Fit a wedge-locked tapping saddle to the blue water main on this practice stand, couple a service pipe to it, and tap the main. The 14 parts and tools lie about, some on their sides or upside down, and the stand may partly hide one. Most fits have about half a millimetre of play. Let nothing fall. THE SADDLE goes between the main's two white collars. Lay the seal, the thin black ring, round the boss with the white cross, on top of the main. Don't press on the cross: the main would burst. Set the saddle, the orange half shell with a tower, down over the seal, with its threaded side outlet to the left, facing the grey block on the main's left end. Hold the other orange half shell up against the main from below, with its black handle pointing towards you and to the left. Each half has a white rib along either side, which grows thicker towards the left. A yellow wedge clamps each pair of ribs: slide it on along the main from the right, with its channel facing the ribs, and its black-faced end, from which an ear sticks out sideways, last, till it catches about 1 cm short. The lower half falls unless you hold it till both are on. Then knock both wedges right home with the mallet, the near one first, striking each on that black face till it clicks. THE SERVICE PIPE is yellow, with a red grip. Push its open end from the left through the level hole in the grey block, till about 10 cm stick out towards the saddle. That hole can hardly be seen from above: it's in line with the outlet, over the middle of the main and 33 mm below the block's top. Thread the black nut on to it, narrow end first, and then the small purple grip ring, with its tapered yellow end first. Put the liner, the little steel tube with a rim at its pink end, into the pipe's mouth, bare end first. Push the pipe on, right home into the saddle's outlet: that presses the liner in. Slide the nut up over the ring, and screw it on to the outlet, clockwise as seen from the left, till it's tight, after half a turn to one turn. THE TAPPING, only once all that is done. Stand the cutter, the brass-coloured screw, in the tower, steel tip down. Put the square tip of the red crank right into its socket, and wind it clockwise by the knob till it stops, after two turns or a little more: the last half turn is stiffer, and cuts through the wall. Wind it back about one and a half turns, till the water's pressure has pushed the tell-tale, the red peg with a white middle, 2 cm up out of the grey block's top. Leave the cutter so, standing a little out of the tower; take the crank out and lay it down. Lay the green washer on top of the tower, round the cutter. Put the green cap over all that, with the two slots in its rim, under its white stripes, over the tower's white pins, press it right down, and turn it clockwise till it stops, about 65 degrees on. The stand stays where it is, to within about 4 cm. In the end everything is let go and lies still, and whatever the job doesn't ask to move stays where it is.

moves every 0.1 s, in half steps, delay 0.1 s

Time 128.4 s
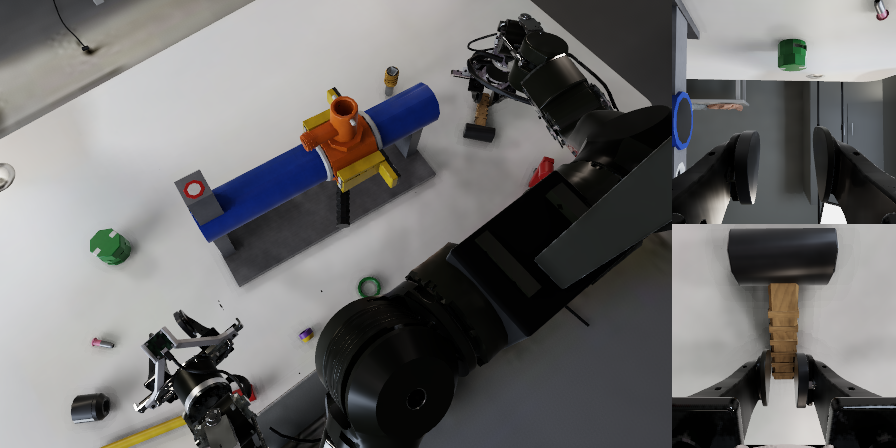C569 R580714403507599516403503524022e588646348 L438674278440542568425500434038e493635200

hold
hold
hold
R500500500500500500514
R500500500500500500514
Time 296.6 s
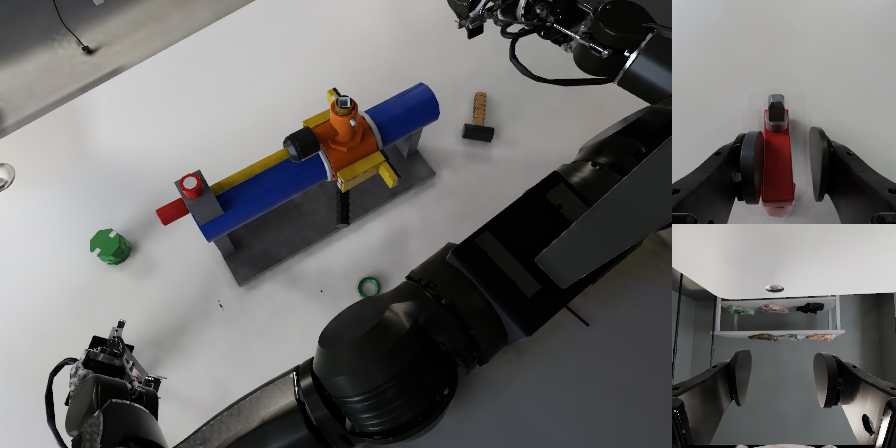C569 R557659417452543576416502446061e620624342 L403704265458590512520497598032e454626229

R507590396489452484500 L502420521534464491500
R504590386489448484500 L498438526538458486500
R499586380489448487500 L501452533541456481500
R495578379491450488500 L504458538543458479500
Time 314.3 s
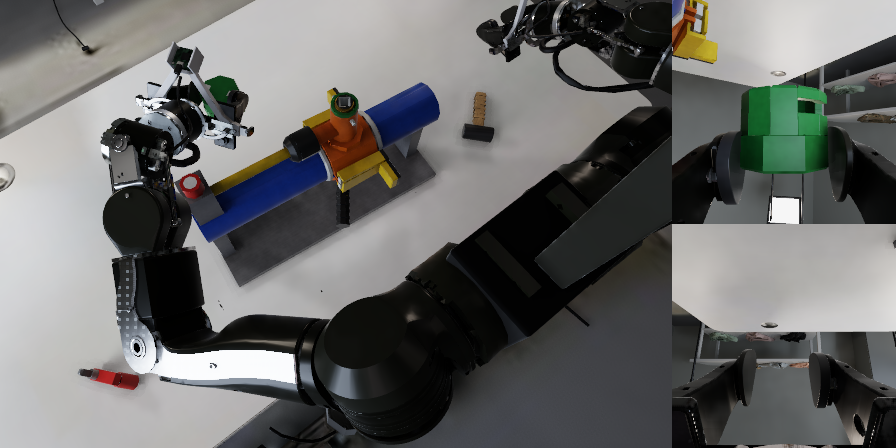C569 R571668413452558566419500441051e626618339 L466642357537553577409503541056e453636271

L630438506509552502490
L628438505507552500490
L624440500504554501490
L622442496504554501490
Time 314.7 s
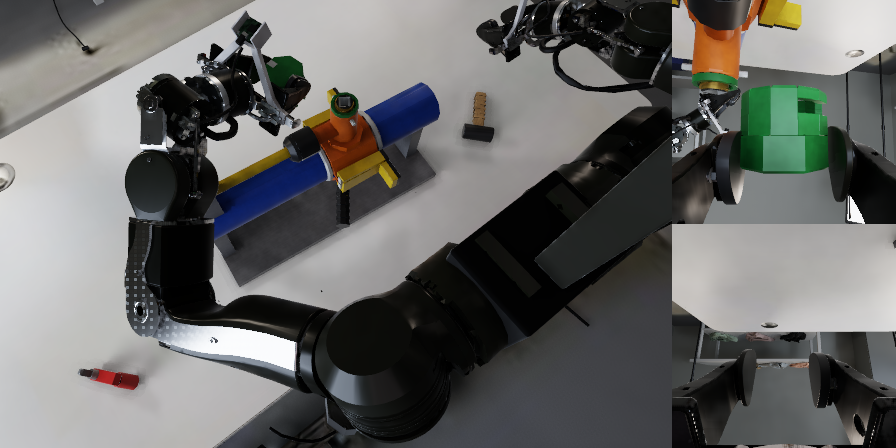C569 R571668413452558566419500441051e626618339 L490633357562551560429502571056e455633280

L599470494503544500490
L576500491501534498490
L538526496500518500490
L513534499
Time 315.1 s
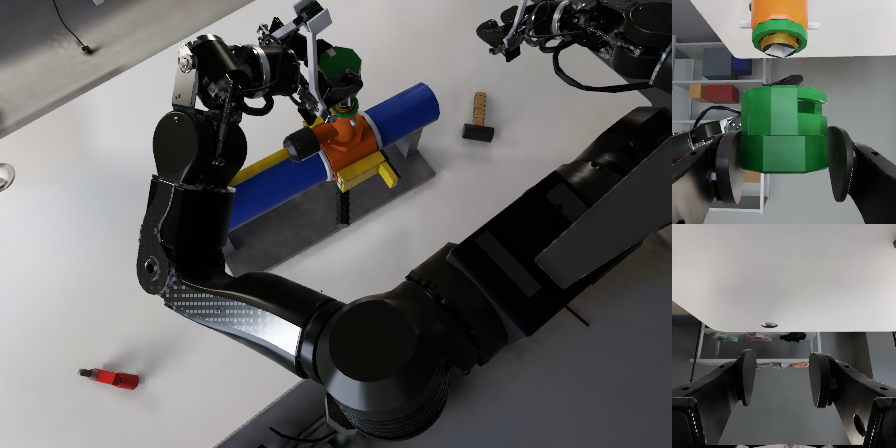C569 R571668413452558566419500441051e626618339 L505630355574551544449500586056e457631287

L503524500
L503510500
hold
hold
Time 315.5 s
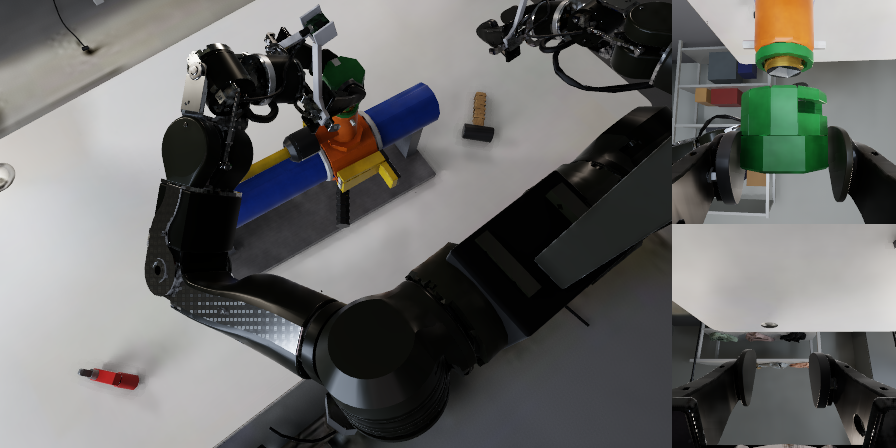C569 R571668413452558566419500441051e626618339 L505634355574551544449500586056e458633287

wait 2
L506512499
L507526498
L507532498
L506528499
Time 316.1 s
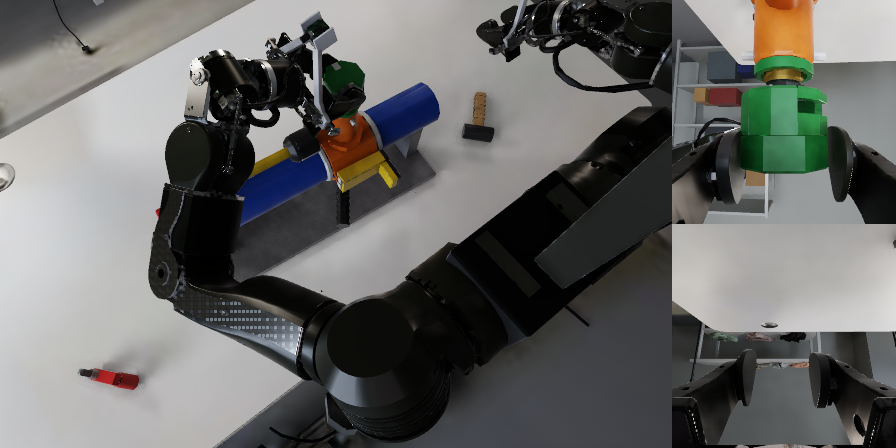C569 R571668413452558566419500441051e626618339 L506638355574551544448501586056e459635286

L503524500e498502493
L503524500e494500491
L497530498
L492538497495498506490
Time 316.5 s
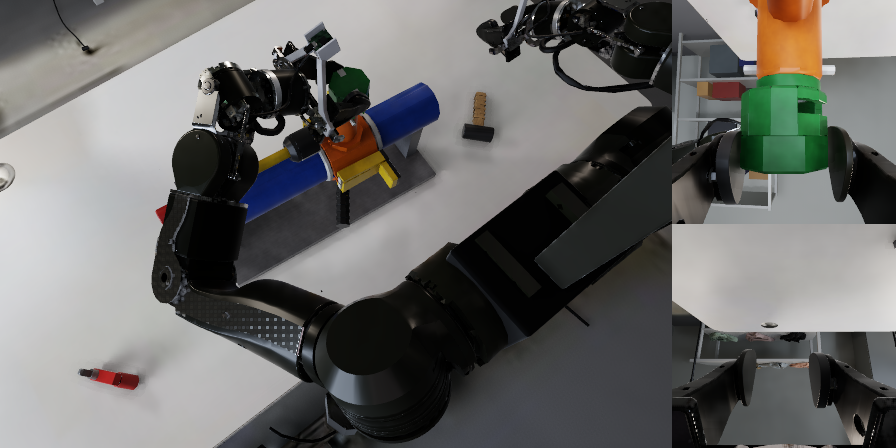C569 R571668413452558566419500441051e626618339 L507639356576547544450500587056e459636285

L493546500494498505490
L493552500494498508490
L489548494492498511490
L489548494489496514490
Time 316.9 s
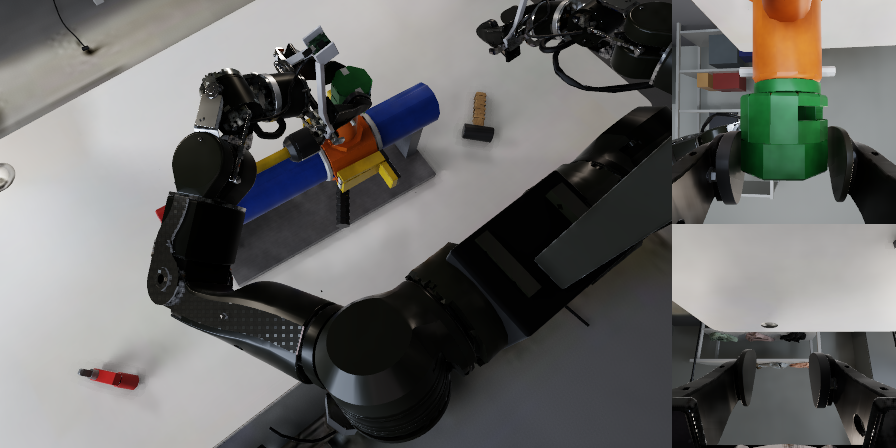C569 R571668413452558566419500441051e626618339 L508640356578543545450499587056e458636284

L489546494489498514490
L489546494489498514490
L489546494489498514490
L489546494489498514490
L489546494489498514490
L489546494489498514490
L491532496489498514490
L492518497491498516490
L492506497492498514490
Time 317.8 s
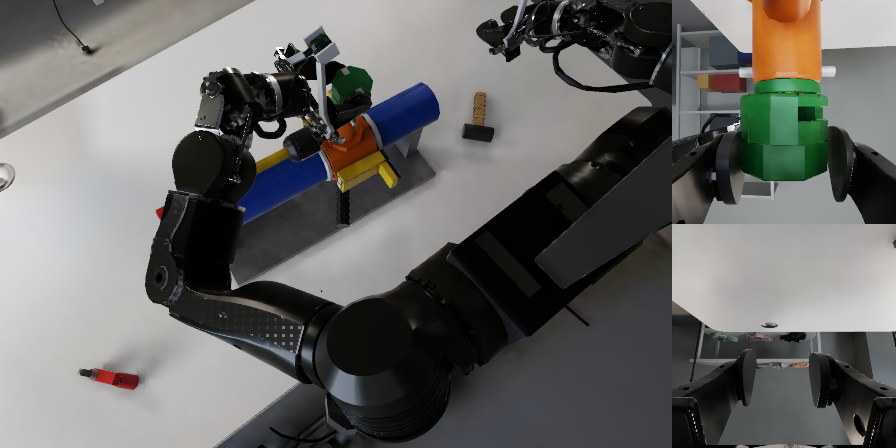C569 R571668413452558566419500441051e626618339 L508640356577545545450499587056e457634285

L494492498494498511490
L494476498497500508490e480460503
L494464498e478452503
L491456498
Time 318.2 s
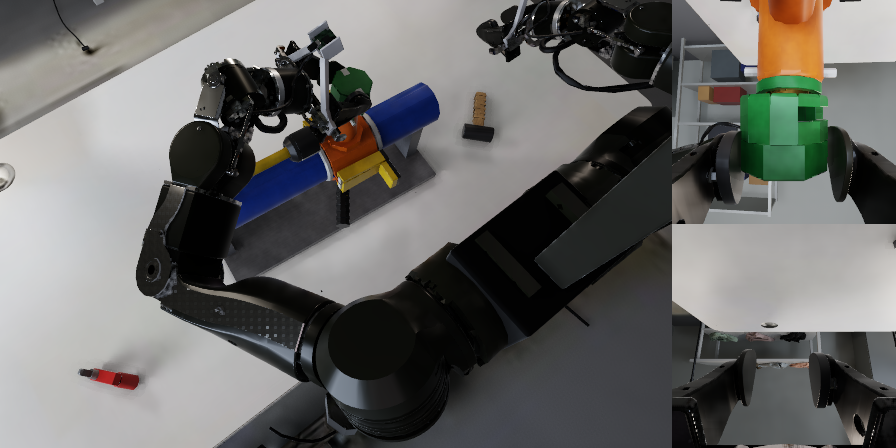C569 R571668413452558566419500441051e626618339 L508639356575550543450501587056e456631286

L493458500502498501490
L496478499
L496490499
hold
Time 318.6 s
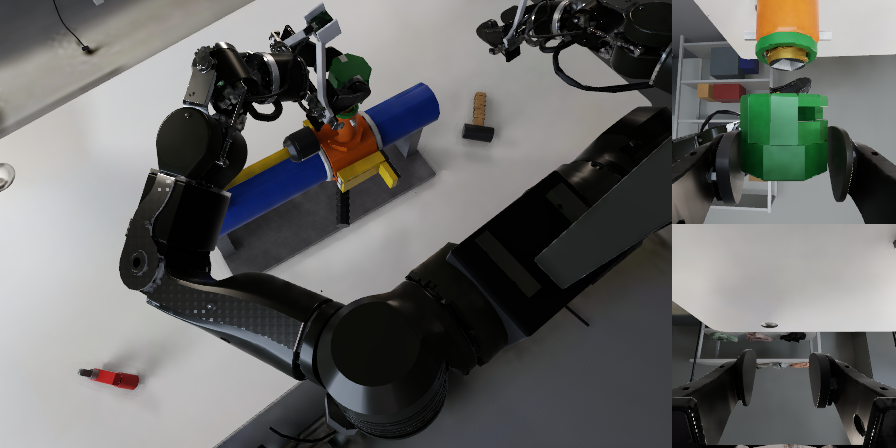C569 R571668413452558566419500441051e626618339 L507633356575550543450501586056e454626286

hold
hold
hold
hold
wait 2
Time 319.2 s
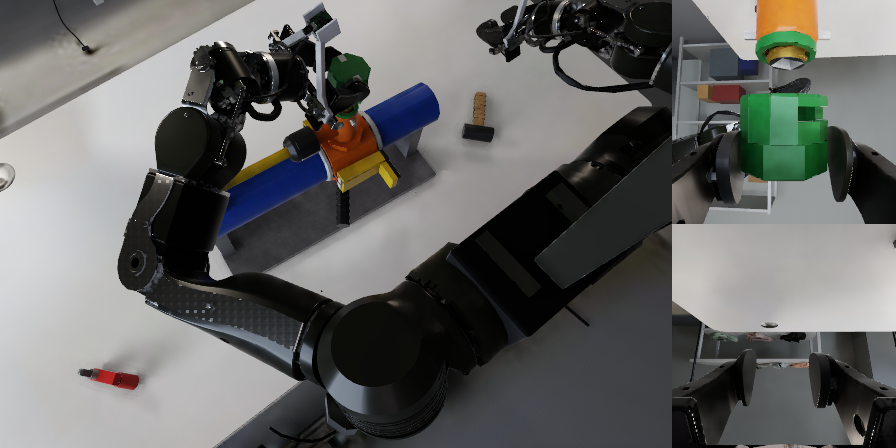C569 R571668413452558566419500441051e626618339 L507633356575550544449500586056e454627285

hold
L500510497503496492490
L498520493505490484490
L495528494504488481490
L495528496506488482490
L498524499505494486490
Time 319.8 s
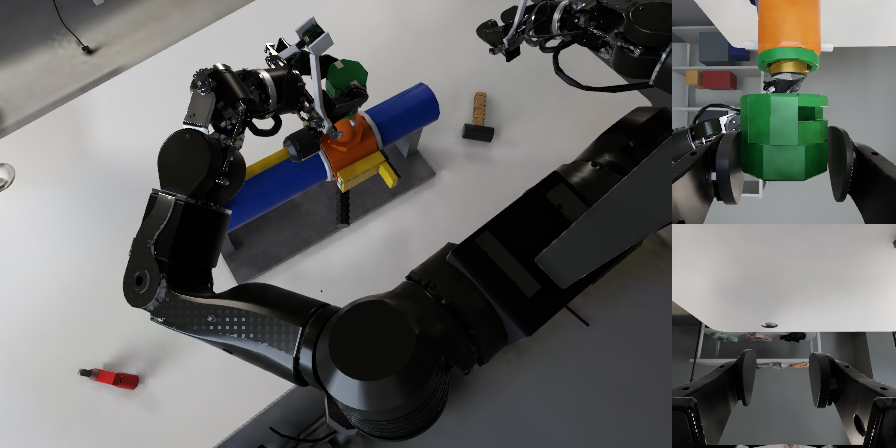C569 R571668413452558566419500441051e626618339 L506636355576540551444501583056e454631281

L500524500503498492490
L500516500e498502493
L499506502e495494496
L497506500
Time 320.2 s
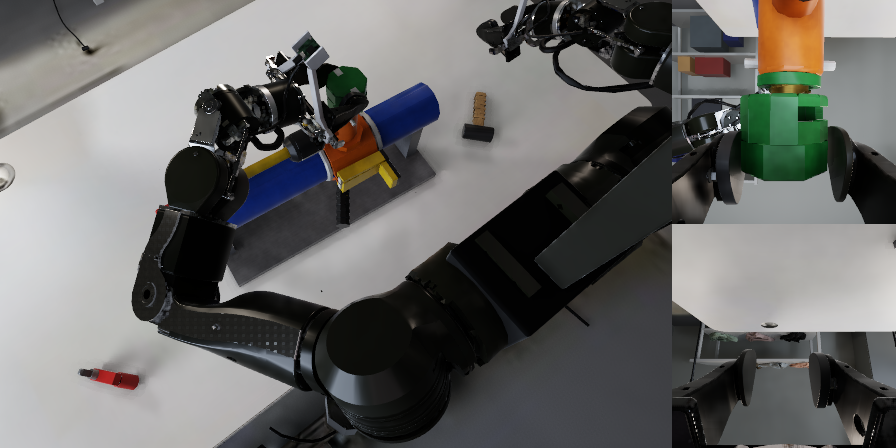C569 R571668413452558566419500441051e626618339 L506639355577538552444502583056e455634279

L496498502
hold
hold
hold
hold
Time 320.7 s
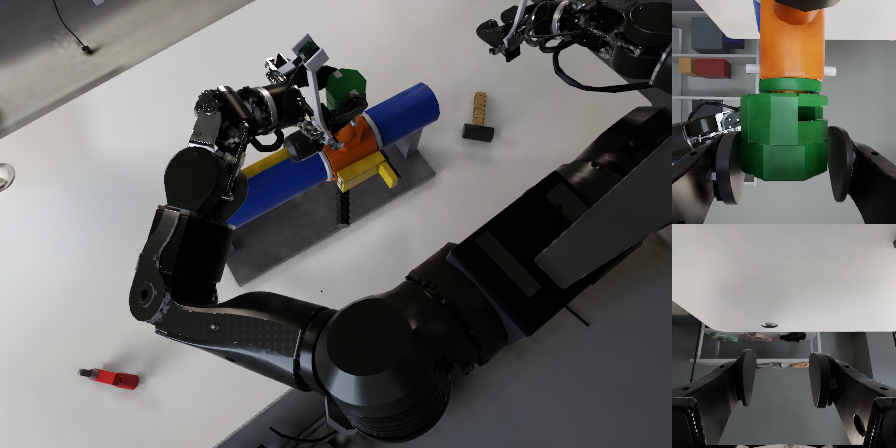C569 R571668413452558566419500441051e626618339 L506639355577537552443502582056e454634279

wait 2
L500500503502502501490
L502502504502502504490
L502500504
L504502501
L504504501
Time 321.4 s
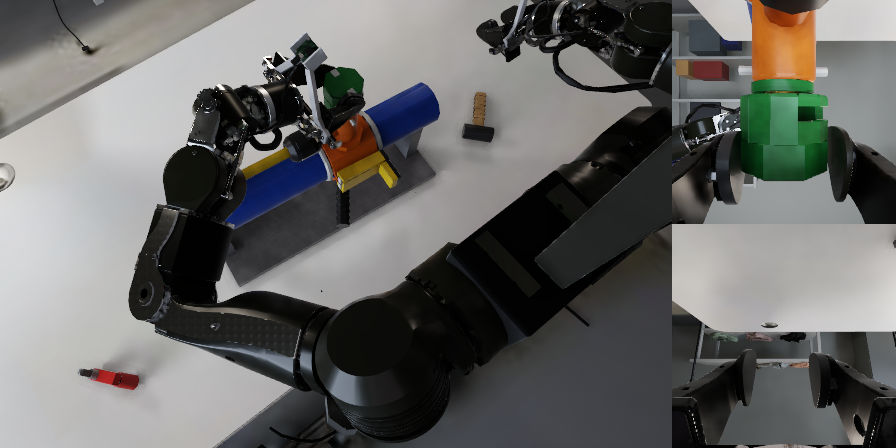C569 R571668413452558566419500441051e626618339 L505639356576538553443500582056e454633279

L506506499e492484501
L506508499e490482500
L498508499
L496506499
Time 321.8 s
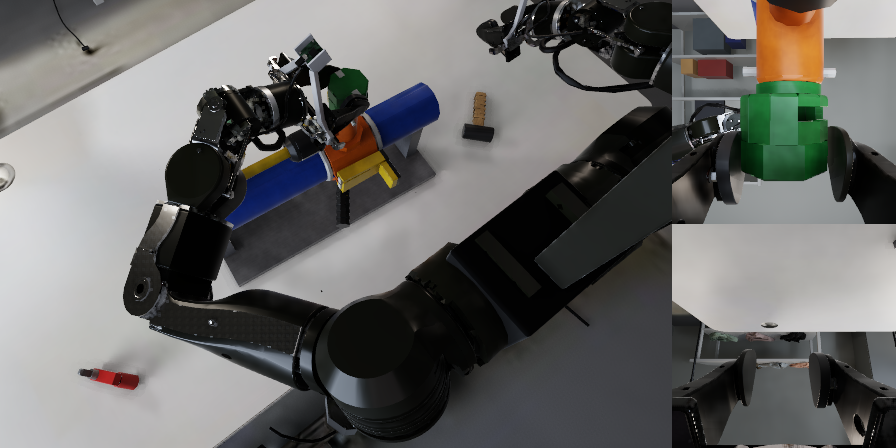C569 R571668413452558566419500441051e626618339 L506640356577537552444500583056e454632279

L497508500
L500508500500502500490
L501508498e494488501
L504510498e493486500
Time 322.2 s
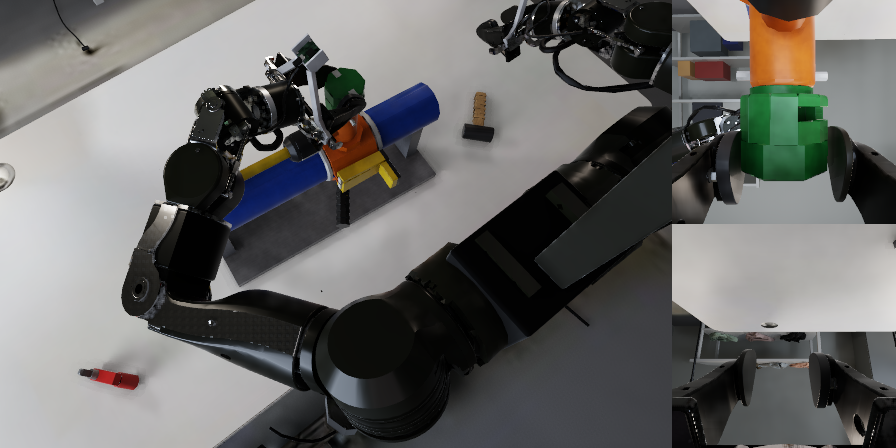C569 R571668413452558566419500441051e626618339 L506641356577537552444500583056e453631279

L498508499
L500506500
L500506500500502500490
L501508498
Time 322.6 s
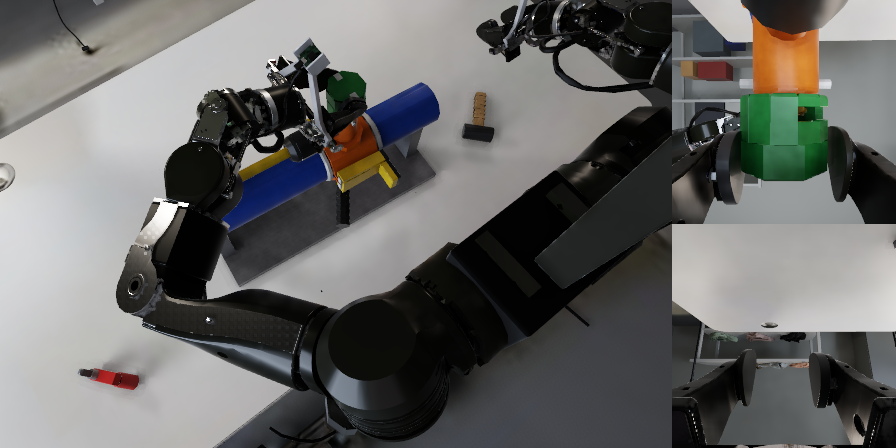C569 R571668413452558566419500441051e626618339 L506641356577537552444500583056e453630279

L501508498
L504508498
L504508498
L502510497e499494502
